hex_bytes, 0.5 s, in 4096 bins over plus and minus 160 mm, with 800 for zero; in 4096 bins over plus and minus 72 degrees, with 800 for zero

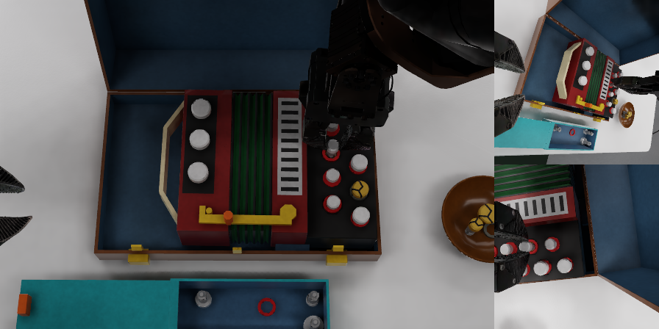R 90 778 322, 0 100 0, 99 0 -12, 14. L -241 706 228, 70 68 21, 29 -1 -96, 29. Camera 861, -1 93 36, 100 1 0

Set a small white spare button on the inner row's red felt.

7E67FC83A800800800FFF800800800800800800AFB
